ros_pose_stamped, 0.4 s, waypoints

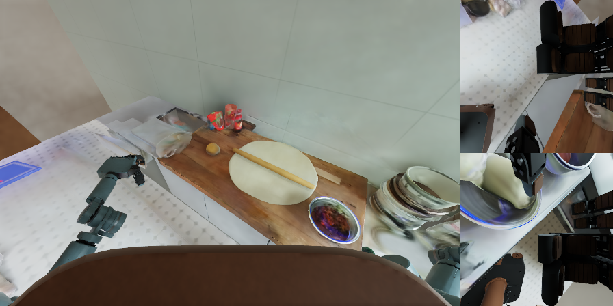R -81 -734 90, 6 2 -100, 97 -24 5, 73, tips -75 -65 115, -92 -147 119, -71 -164 116, -14 -82 63, 5 -92 53. L 501 428 123, -11 2 -99, 87 49 -9, 110, tips -77 58 117, -102 181 108, -78 194 104, -12 82 61, 8 91 52. Base. Camera 60 2 717, 71 -1 -71, 0 -100 0
right_pose: {position: {x: -0.0813, y: -0.7343, z: 0.0899}, orientation: {x: 0.788, y: 0.616, z: 0.029, w: 0.009}}
right_gripper: {position: 0.0734}
right_thumb: {thumb_x: -0.0752, thumb_y: -0.0646, thumb_z: 0.1148}
right_index: {index_x: -0.0916, index_y: -0.1474, index_z: 0.1189}
right_middle: {middle_x: -0.0707, middle_y: -0.1645, middle_z: 0.1156}
right_ring: {ring_x: -0.0142, ring_y: -0.0821, ring_z: 0.0627}
right_little: {little_x: 0.0054, little_y: -0.0921, little_z: 0.0534}
left_pose: {position: {x: 0.5011, y: 0.4285, z: 0.1232}, orientation: {x: -0.503, y: -0.863, z: 0.020, w: 0.054}}
left_gripper: {position: 0.1102}
left_thumb: {thumb_x: -0.0768, thumb_y: 0.0582, thumb_z: 0.1169}
left_index: {index_x: -0.1021, index_y: 0.1810, index_z: 0.1083}
left_middle: {middle_x: -0.0780, middle_y: 0.1943, middle_z: 0.1042}
left_ring: {ring_x: -0.0120, ring_y: 0.0821, ring_z: 0.0606}
left_little: {little_x: 0.0083, little_y: 0.0912, little_z: 0.0521}
base: {forward: 0.0000, left: 0.0000, turn_left: 0.000}

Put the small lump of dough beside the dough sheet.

right_pose: {position: {x: -0.0811, y: -0.7340, z: 0.0896}, orientation: {x: 0.787, y: 0.616, z: 0.029, w: 0.010}}
right_gripper: {position: 0.0756}
right_thumb: {thumb_x: -0.0744, thumb_y: -0.0650, thumb_z: 0.1143}
right_index: {index_x: -0.0914, index_y: -0.1469, index_z: 0.1189}
right_middle: {middle_x: -0.0704, middle_y: -0.1640, middle_z: 0.1156}
right_little: {little_x: 0.0054, little_y: -0.0919, little_z: 0.0528}
left_pose: {position: {x: 0.5010, y: 0.4285, z: 0.1231}, orientation: {x: -0.503, y: -0.863, z: 0.021, w: 0.053}}
left_gripper: {position: 0.1119}
left_thumb: {thumb_x: -0.0765, thumb_y: 0.0584, thumb_z: 0.1168}
left_index: {index_x: -0.1016, index_y: 0.1801, index_z: 0.1087}
left_ring: {ring_x: -0.0121, ring_y: 0.0823, ring_z: 0.0610}
left_little: {little_x: 0.0083, little_y: 0.0915, little_z: 0.0529}
base: {forward: -0.0085, left: -0.0046, turn_left: 0.040}
